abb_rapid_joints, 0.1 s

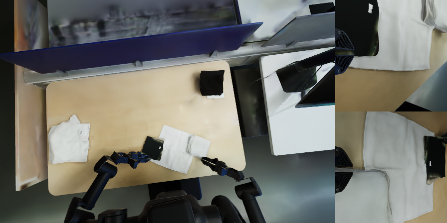R joints 70 -32 -24 -118 -2 -16 51, 120 -261 54, 30 68 -66, 91 -41 0, 9. L joints 16 59 -22 -112 -2 -10 -65, 169 148 43, -27 -70 -66, -93 36 -1, 9. Camera 398 -36 1131, 10 0 -100, -12 -99 -1
T_ROB_R: MoveAbsJ [69.7,-31.8,-24.0,-117.7,-2.3,-16.4,50.5], vmax, fine, tool0;
T_ROB_R: g_MoveTo 8.8;
T_ROB_L: MoveAbsJ [16.4,58.6,-21.9,-111.8,-1.7,-10.5,-65.4], vmax, fine, tool0;
T_ROB_L: g_MoveTo 9.2;

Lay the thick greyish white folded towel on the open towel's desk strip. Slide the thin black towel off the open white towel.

T_ROB_R: MoveAbsJ [70.4,-33.1,-27.0,-111.9,-5.1,-22.2,53.1], vmax, fine, tool0;
T_ROB_R: g_MoveTo 0.0;
T_ROB_L: MoveAbsJ [21.7,62.6,-17.3,-109.1,1.3,-14.8,-62.4], vmax, fine, tool0;
T_ROB_L: g_MoveTo 0.0;
